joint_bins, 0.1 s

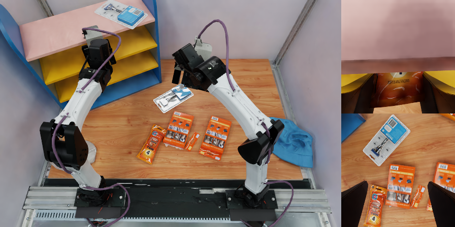R joints 41 110 128 -70 29 45, 379 -57 297, 71 -2 -70, -17 -97 -14, 89. L joints -8 96 87 -10 -30 -11, 511 316 299, 88 39 -29, 41 -91 1, 52. Camera -159 0 965, 51 2 -86, 1 -100 -2

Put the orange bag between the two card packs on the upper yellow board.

128 128 128 128 128 128 255 125 121 122 126 125 127 255
